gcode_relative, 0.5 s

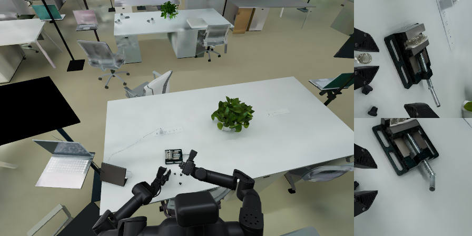R 482 -20 74, 41 7 -91, -39 -88 -25, 39. L 477 113 38, 74 -35 -57, -43 -90 0, 26. Camera -50 78 1301, 65 -3 -76, -3 -100 2

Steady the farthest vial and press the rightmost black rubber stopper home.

T1 G91 G1 X0.2 Y-0.6 Z0.2 A-22.8 B7.6 C52.7 S39.8
T2 G91 G1 X-2.1 Y1.0 Z-11.2 A-5.1 B-10.2 C0.4 S30.5
